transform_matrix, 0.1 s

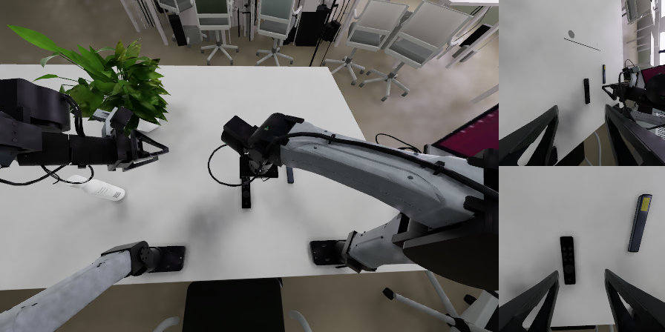R 254 -33 125, 20 0 -98, 0 -100 0, 66. L 262 239 238, 36 -62 -70, -5 -76 65, 65. Camera 61 8 564, 44 -3 -90, -3 -100 2
right matrix: 0.980 -0.001 0.201 0.254 -0.001 -1.000 0.002 -0.033 0.201 -0.002 -0.980 0.125; gripper: 0.066
left matrix: 0.933 -0.046 0.356 0.262 0.198 -0.759 -0.620 0.239 0.299 0.649 -0.700 0.238; gripper: 0.065

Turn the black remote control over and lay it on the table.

done
